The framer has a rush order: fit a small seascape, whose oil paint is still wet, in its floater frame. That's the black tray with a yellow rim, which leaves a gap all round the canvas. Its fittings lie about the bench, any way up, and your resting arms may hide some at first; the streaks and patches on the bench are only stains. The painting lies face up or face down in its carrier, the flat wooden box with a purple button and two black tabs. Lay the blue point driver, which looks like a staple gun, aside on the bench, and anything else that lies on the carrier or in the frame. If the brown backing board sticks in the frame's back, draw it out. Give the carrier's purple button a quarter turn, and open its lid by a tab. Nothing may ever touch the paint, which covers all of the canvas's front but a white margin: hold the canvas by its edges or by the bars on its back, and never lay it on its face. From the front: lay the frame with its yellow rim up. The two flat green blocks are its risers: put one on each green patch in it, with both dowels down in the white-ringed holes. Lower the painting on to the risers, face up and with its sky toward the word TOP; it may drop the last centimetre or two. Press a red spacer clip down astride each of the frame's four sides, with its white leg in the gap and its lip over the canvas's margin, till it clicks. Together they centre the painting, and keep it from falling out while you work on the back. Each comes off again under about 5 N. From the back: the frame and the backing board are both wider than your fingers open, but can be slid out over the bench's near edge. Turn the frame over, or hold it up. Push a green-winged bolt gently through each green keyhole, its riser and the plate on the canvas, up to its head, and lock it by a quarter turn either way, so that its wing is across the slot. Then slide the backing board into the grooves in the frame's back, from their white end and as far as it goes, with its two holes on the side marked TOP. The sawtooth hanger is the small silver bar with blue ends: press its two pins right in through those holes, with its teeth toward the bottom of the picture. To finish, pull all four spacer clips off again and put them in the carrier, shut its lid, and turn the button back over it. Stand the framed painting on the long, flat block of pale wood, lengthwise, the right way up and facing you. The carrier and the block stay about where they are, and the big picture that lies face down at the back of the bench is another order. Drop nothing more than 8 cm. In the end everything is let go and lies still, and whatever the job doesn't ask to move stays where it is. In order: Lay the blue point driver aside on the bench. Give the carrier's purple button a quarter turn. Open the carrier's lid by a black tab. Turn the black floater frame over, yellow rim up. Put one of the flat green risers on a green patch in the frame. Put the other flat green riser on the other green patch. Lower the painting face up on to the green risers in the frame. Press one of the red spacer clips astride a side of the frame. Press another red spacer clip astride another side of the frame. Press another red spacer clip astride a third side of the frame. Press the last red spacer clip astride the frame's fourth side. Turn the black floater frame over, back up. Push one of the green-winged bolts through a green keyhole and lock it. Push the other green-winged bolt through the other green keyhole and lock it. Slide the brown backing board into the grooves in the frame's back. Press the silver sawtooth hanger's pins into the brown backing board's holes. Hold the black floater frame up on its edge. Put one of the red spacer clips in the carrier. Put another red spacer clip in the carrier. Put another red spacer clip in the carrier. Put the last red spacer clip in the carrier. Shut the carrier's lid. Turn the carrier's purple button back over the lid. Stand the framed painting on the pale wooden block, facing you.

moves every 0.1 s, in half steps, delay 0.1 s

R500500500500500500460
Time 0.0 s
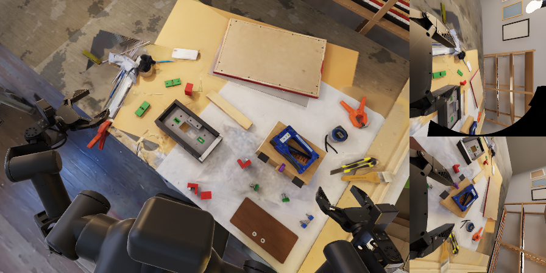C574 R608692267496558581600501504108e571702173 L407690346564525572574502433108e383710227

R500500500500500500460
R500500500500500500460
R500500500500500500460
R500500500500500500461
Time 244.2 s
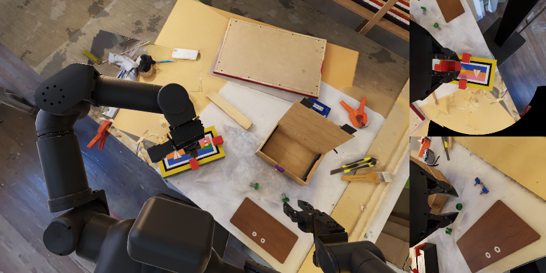C574 R585730249496592538401500487049e581592191 L484710302500600504450497587030e412627308

L311558639498446500490e370504458
L324552594494454500490e394510458
L361542554494464500490e422512463
L414526527496478500490e453510475
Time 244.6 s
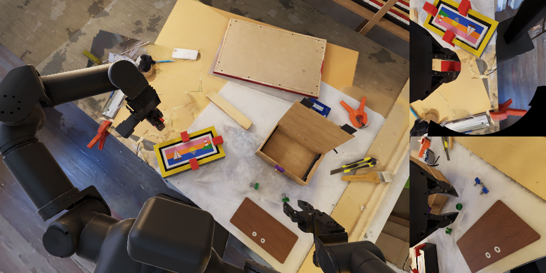C574 R585730249496592538401500487049e581592191 L445723329500600501421499561030e387628300

L467510508498492500490e483504491
L492500502
hold
hold
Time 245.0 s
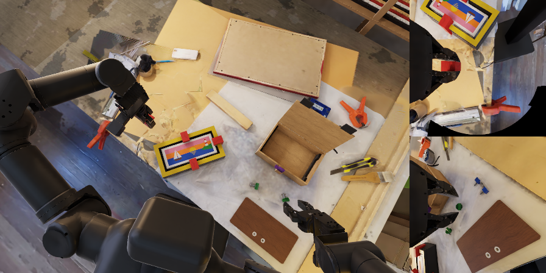C574 R585730249496592538401500487049e581592191 L441724330500600500419500558030e383629298

hold
L500504500
L500510500
L500514500
L500508498
L502508498
L502510500
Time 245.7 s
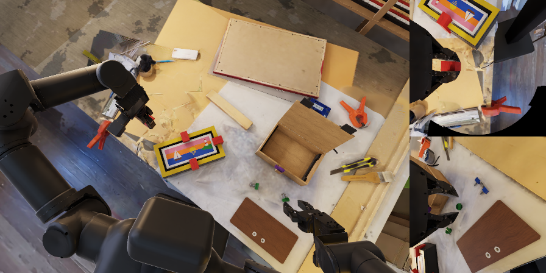C574 R585730249496592538401500487049e581592191 L441726330499600500419499558030e383629298

L500512500
L500508500
L502508500
L502510500
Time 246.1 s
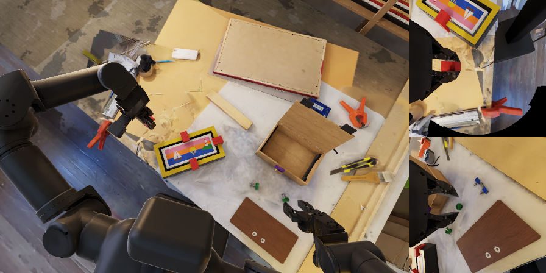C574 R585730249496592538401500487049e581592191 L441728330499600500419499558030e383630299

L500512500
L502508500
L502508500
L502510500
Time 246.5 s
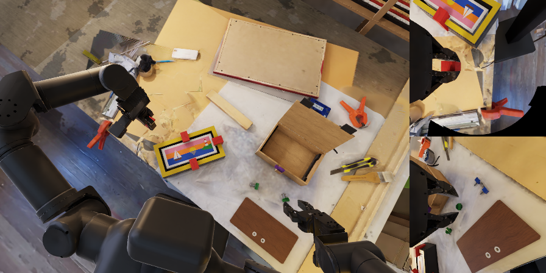C574 R585730249496592538401500487049e581592191 L441730330500600500419500558030e383631299

L502512500
L502508500
L502508500
L502510500
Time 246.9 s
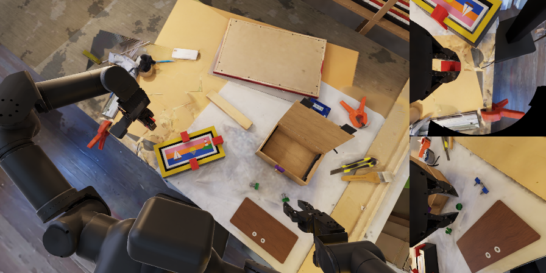C574 R585730249496592538401500487049e581592191 L441732330500600500419500558030e383632299

L502510500
L502508500
L502508500
L502510500
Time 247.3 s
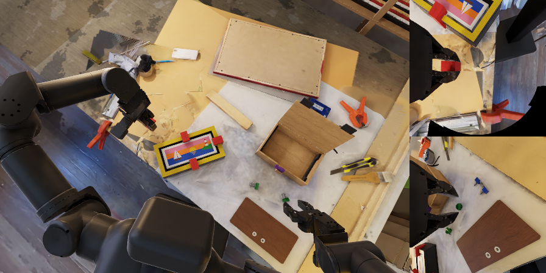C574 R585730249496592538401500487049e581592191 L441734330500600500419500558030e383633299

L502510500
L502508500
L504508500
L504510500
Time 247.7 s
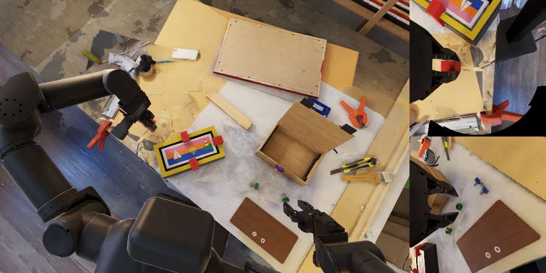C574 R585730249496592538401500487049e581592191 L441735330500600500419500558030e384633299

L502512500
L502508500
L502508500
L502510502
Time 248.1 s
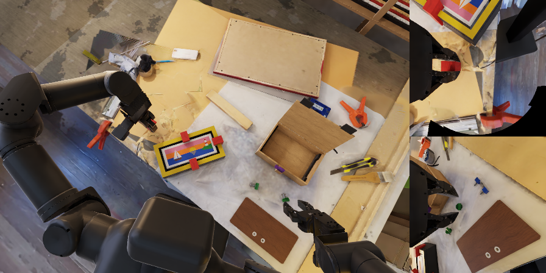C574 R585730249496592538401500487049e581592191 L441737330500600500419500558030e384634300

L502510500
L502508500
L502506500
L504504500
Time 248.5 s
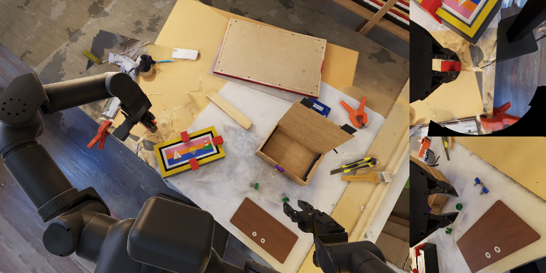C574 R585730249496592538401500487049e581592191 L440739330500600500419500558030e384635300

L504504500
L502504502
L502504502
L502504500
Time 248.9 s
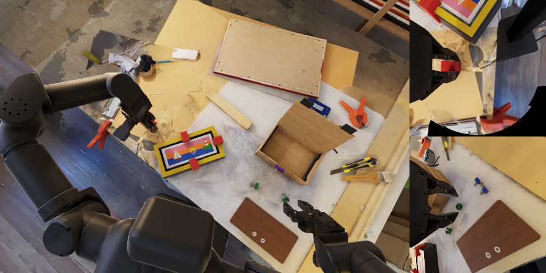C574 R585730249496592538401500487049e581592191 L441740330500600500419500558030e384635300

L502504500
L500500500
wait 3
L500500500500500500521
L500500500500500500521
L500500500500500500519
L500500500500500500508
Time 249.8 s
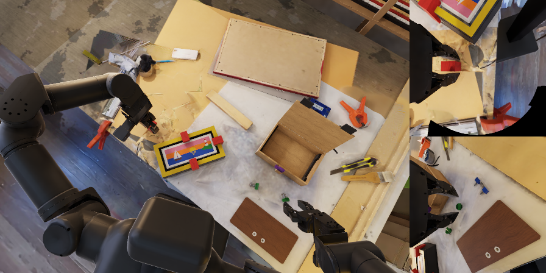C574 R585730249496592538401500487049e581592191 L441740330500600500419500558045e384635300

hold
hold
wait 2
L500474500
L500446500
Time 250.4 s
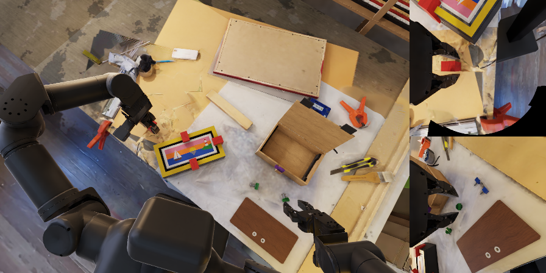C574 R585730249496592538401500487049e581592191 L440738330499600500419500558049e384634300

L502420504
L502406504
L502400506
L500400508
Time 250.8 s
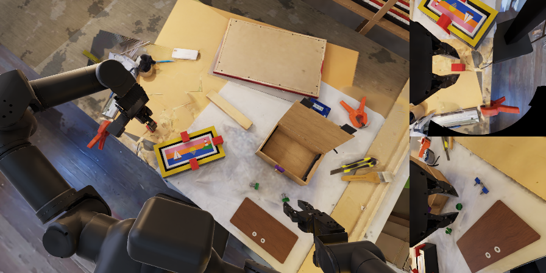C574 R585730249496592538401500487049e581592191 L441720329500600499419500558049e383627297

L500400508
L500400508
L500400506
L500400506
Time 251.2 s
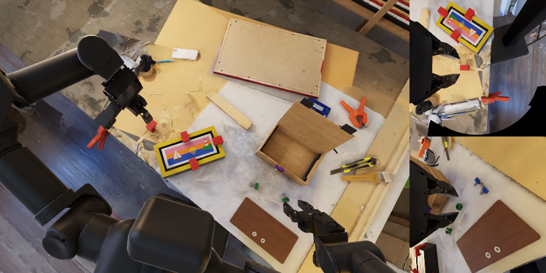C574 R585730249496592538401500487049e581592191 L441700329500600499419500558049e383618294

L500440508
L500482508
hold
hold
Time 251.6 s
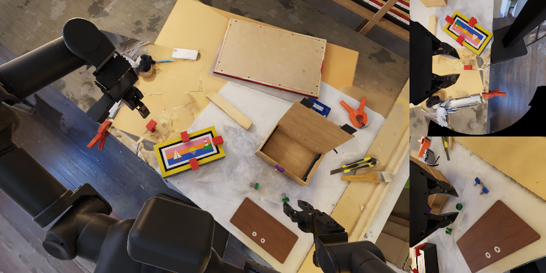C574 R585730249496592538401500487049e581592191 L441692330500600500419500558049e384614293

hold
L500502496498498500500e500500500
L503510480490496495500e496502498
L506522462483492489500e488506495
L507528444475486484500e480510493
L512532429465480480500e477512491
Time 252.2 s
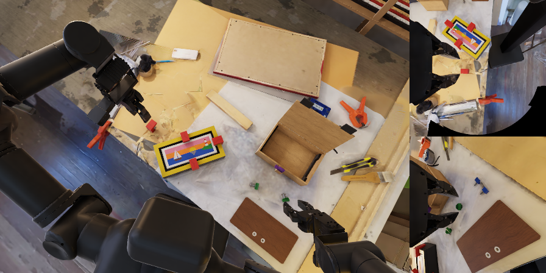C574 R585730249496592538401500487049e581592191 L442696323507599488416512553049e382615292

L521530417457474475500e473516488
L529526412454470471500e469520486
L539516412450464467500e463524482
L547504419446456463500e461526480
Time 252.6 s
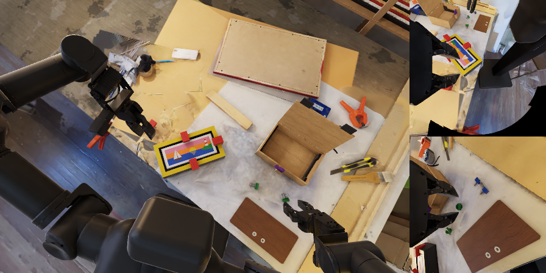C574 R585730249496592538401500487049e581592191 L450700305534585461414545524049e376619289

L554492433444450459500e459528476
L557480453444444459500e460532474
L555472479443438456500e460536472
L548472507443434456500e462538472
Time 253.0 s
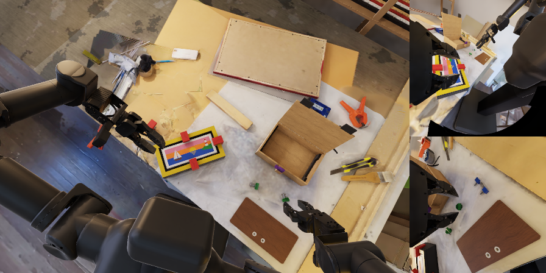C574 R585730249496592538401500487049e581592191 L463695295576548456436570467049e368625284

L534478534444430461500e462540470
L517488555446426463500e464540468
L498502570448422467500e466540466
L475522577448422471500e470540466
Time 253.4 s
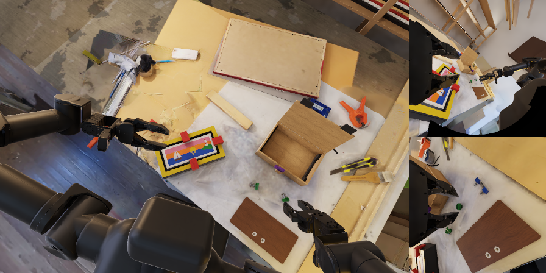C574 R585730249496592538401500487049e581592191 L468692308599511495490557419049e361633278

L457542576449424475500e474542470
L442564569453428483500e478540471
L433578552455432487500e480538471
L428586538458436491500e484536473
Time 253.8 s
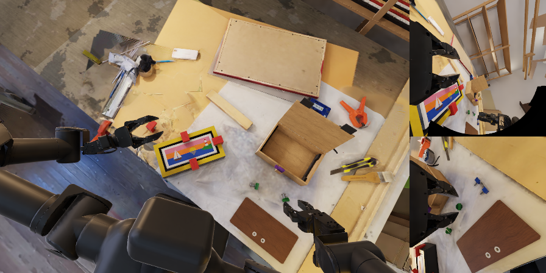C574 R585730249496592538401500487049e581592191 L456703324588504547545525414049e356641272

L427592518460444496500e487532475
L432588502464452500500e489528479
L440580492470460502500e491524481
L453564487476468501500e495520486
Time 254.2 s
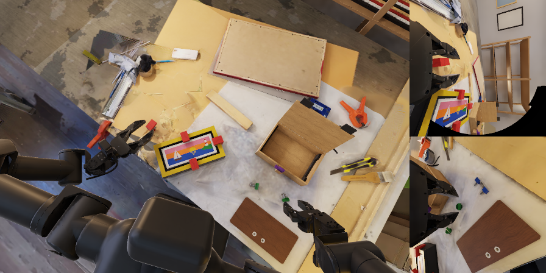C574 R585730249496592538401500487049e581592191 L441721326565519574574505433049e354647268

L465548486482478501500e496516492
L481530489490488501500e498508494
L492512496496496500500e498504498
hold
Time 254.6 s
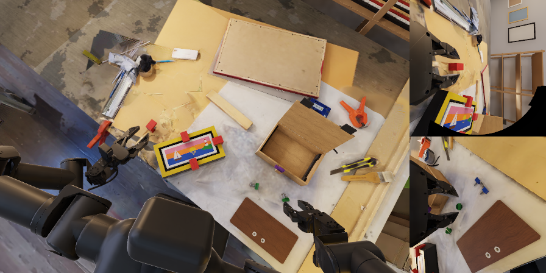C574 R585730249496592538401500487049e581592191 L436728324557526578581500441049e353649266

hold
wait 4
L506516508500500502500
L509528517498498502500
L507518514
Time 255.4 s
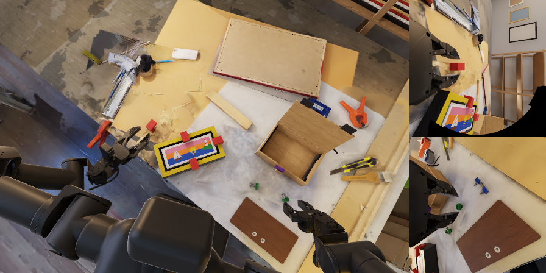C574 R585730249496592538401500487049e581592191 L437730325557527578581500441049e353651266

L507512512
L507516512
L507516510
L505512510
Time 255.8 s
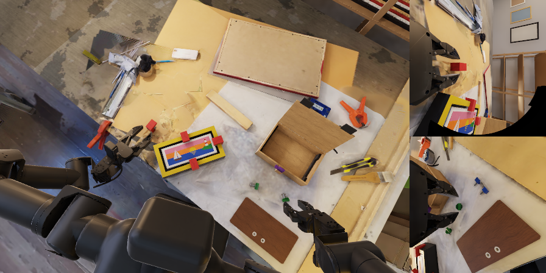C574 R585730249496592538401500487049e581592191 L438734327556527578581500442049e353655264

L504508508
L504508508
L506508506
L504508506
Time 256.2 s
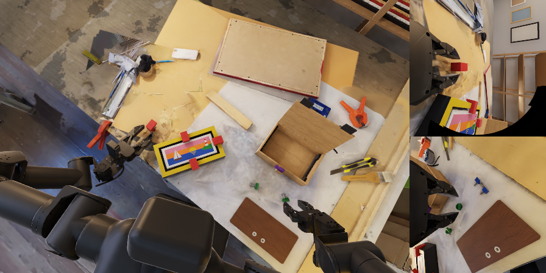C574 R585730249496592538401500487049e581592191 L439736329556527578581500442049e353659263

L504508506
L502504506
L502500504500500502460
L502500502500500502460
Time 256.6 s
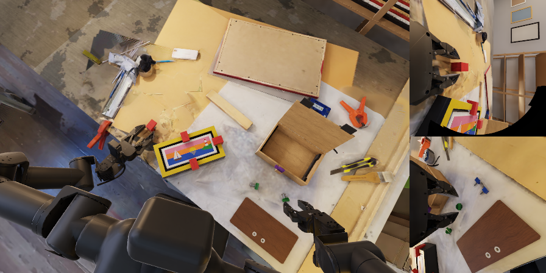C574 R585730249496592538401500487049e581592191 L440738330556528578581500442040e353660263

L500498502500500500461
L500498502500500500472
L500498500500502500472
L500498500500500500472
